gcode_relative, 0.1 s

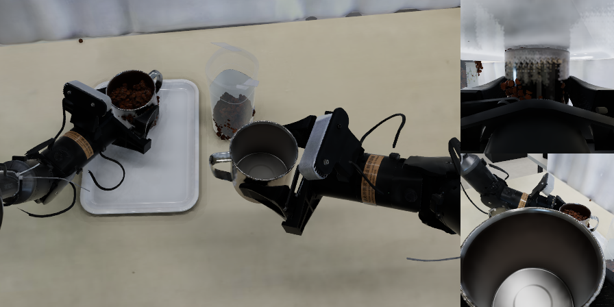R 318 -73 221, 43 82 -39, 89 -46 0, 79. L 541 117 49, 76 -56 -32, 59 80 0, 79. Camera 6 -8 836, 47 -4 -88, -9 -100 -1

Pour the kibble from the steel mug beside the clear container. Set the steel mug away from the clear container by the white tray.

T1 G91 G1 X0.0 Y0.0 Z0.0 A0.0 B0.0 C0.0 S37.6
T2 G91 G1 X0.0 Y-0.1 Z-0.4 A0.0 B0.0 C0.0 S38.7
